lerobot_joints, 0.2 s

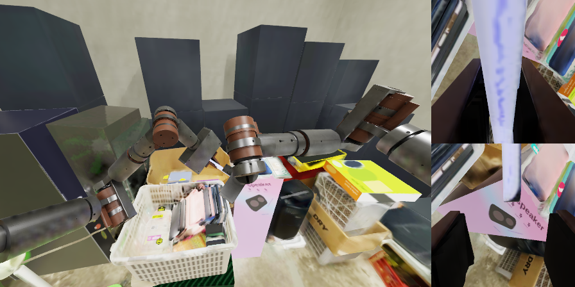R joints 12 91 11 -95 59 114 45, 542 -79 1056, 70 -7 -71, 55 -58 60, 35. L joints -151 -97 137 -98 -34 103 -124, 624 1 1058, 36 -46 -81, 57 -58 58, 10. Torso joints 426. Base. Camera 147 -1 1416, 87 0 -49, 0 -100 0
{"right_j1.pos": 12.3, "right_j2.pos": 90.9, "right_j3.pos": 11.0, "right_j4.pos": -95.3, "right_j5.pos": 59.1, "right_j6.pos": 114.0, "right_j7.pos": 45.2, "right_grip.pos": 48, "left_j1.pos": -150.6, "left_j2.pos": -97.1, "left_j3.pos": 137.1, "left_j4.pos": -98.1, "left_j5.pos": -34.3, "left_j6.pos": 102.8, "left_j7.pos": -123.8, "left_grip.pos": 13, "t1.pos": 426.1, "forward.pos": 0.0, "left.pos": 0.0, "turn_left.pos": 0.0}

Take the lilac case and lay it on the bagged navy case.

{"right_j1.pos": 12.8, "right_j2.pos": 91.0, "right_j3.pos": 11.5, "right_j4.pos": -95.9, "right_j5.pos": 59.8, "right_j6.pos": 114.8, "right_j7.pos": 45.6, "right_grip.pos": 47, "left_j1.pos": -150.6, "left_j2.pos": -97.1, "left_j3.pos": 137.1, "left_j4.pos": -98.1, "left_j5.pos": -34.3, "left_j6.pos": 102.8, "left_j7.pos": -123.8, "left_grip.pos": 9, "t1.pos": 426.1, "forward.pos": 0.0, "left.pos": 0.0, "turn_left.pos": 0.0}
